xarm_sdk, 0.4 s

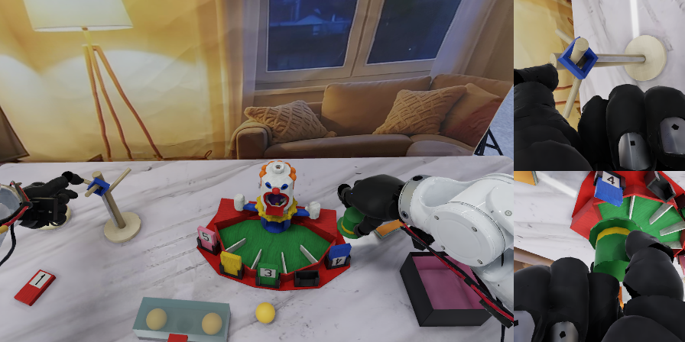R 469 -192 199, 2 18 -98, -100 0 -2, 35, tips -60 -106 192, -47 -152 202, -50 -116 104, -25 -109 113, -14 -106 107. L 551 380 189, 79 -54 -29, 11 59 -80, 45, tips -30 110 212, -14 156 214, -23 116 122, -2 109 119, 11 106 111. Camera 82 -8 695, 72 1 -69, 0 -100 -1
right.set_servo_cartesian([469.2, -191.9, 198.9, -178.9, 10.1, -89.8])
right.set_gripper_position(315)
right.move_thumb(-59.6, -105.9, 191.9)
right.move_index(-47.4, -151.9, 202.4)
right.move_middle(-49.8, -115.8, 103.5)
right.move_ring(-25.5, -108.7, 112.8)
right.move_little(-14.1, -106.3, 107.3)
left.set_servo_cartesian([550.5, 379.5, 188.9, -110.2, 31.8, -135.0])
left.set_gripper_position(398)
left.move_thumb(-30.3, 110.2, 211.8)
left.move_index(-14.2, 156.1, 213.7)
left.move_middle(-23.3, 116.3, 121.7)
left.move_ring(-2.4, 109.3, 119.1)
left.move_little(11.2, 106.0, 111.2)

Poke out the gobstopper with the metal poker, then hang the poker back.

right.set_servo_cartesian([410.6, -213.4, 91.7, -179.9, 10.1, -89.8])
right.set_gripper_position(237)
right.move_thumb(-59.6, -106.0, 191.9)
left.set_servo_cartesian([550.6, 379.7, 188.8, -110.2, 31.8, -135.0])
left.set_gripper_position(389)
left.move_thumb(-30.3, 110.1, 211.8)
